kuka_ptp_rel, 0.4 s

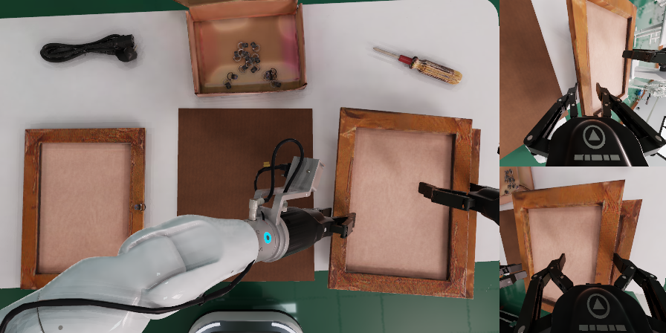R joints 94 -35 -63 50 -86 -71 80, 462 -384 114, 26 24 -93, 0 -97 -25, 103. L joints -90 82 72 -69 104 58 -133, 406 -183 127, 7 -62 -78, -17 -78 60, 44. Camera 447 -6 856, 7 -1 -100, 0 -100 1

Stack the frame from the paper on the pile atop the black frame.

R: PTP_REL {A1 -1.54, A2 -1.57, A3 1.46, A4 -12.47, A5 2.38, A6 -0.19, A7 -11.98}
R: GRIP(99.7)
L: PTP_REL {A1 3.22, A2 0.37, A3 5.93, A4 8.58, A5 -13.71, A6 -11.78, A7 15.19}
L: GRIP(32.4)
